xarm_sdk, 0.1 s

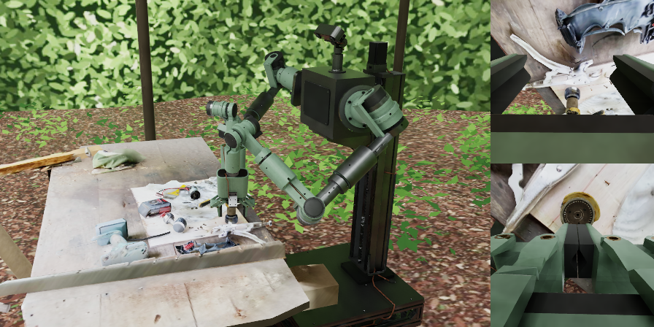R 375 3 118, -1 -1 -100, 64 -76 0, 1. L 457 232 151, -12 -38 -92, 95 -31 0, 70. Camera 943 1676 888, -32 -88 -34, -94 35 0
right.set_servo_cartesian([375.1, 2.5, 118.1, 180.0, 0.5, 40.1])
right.set_gripper_position(6)
left.set_servo_cartesian([457.4, 232.5, 151.4, 179.7, 23.2, 71.7])
left.set_gripper_position(784)

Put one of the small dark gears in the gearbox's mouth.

right.set_servo_cartesian([378.7, 3.5, 115.4, 180.0, 0.3, 40.3])
right.set_gripper_position(0)
left.set_servo_cartesian([457.4, 232.5, 151.4, 179.7, 23.2, 71.6])
left.set_gripper_position(799)
